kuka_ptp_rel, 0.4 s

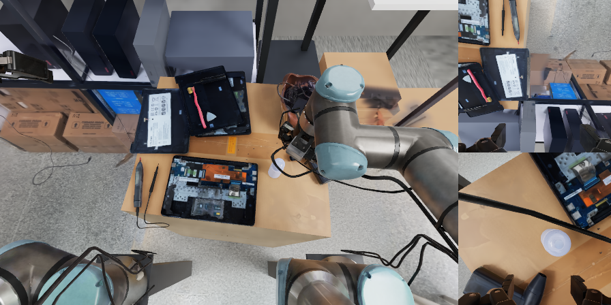R joints 86 -103 133 -121 -90 35, 352 -197 121, 0 0 -100, 63 78 0, 70. L joints 73 -127 112 -103 -81 -16, 375 372 420, 48 2 -88, -1 100 2, 88. Camera 76 0 759, 40 0 -92, 0 -100 0

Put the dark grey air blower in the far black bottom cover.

R: PTP_REL {A1 -4.50, A2 1.95, A3 1.88, A4 -4.15, A5 0.02, A6 -22.65}
R: GRIP(69.5)
